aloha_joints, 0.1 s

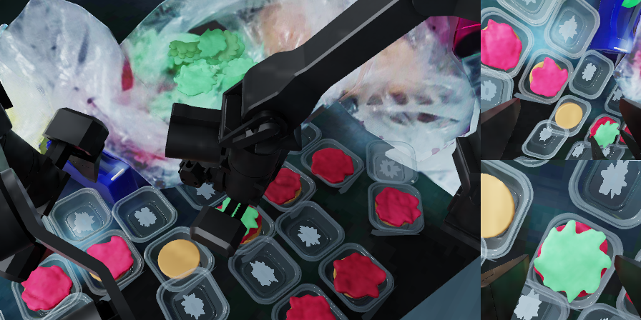R joints 37 103 55 -32 5 24, 271 -73 49, 19 4 -98, 22 -98 0, 74. L joints -17 114 94 -60 14 -33, 387 94 151, 9 -27 -96, 24 -93 29, 86. Camera 26 210 635, 40 -48 -78, -78 -62 -1
[-0.303, 1.988, 1.639, -1.041, 0.237, -0.585, 1.00, 0.643, 1.795, 0.965, -0.566, 0.082, 0.415, 0.86]

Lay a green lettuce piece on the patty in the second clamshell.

[-0.303, 1.988, 1.639, -1.041, 0.237, -0.585, 1.00, 0.643, 1.769, 0.991, -0.615, 0.082, 0.415, 0.93]
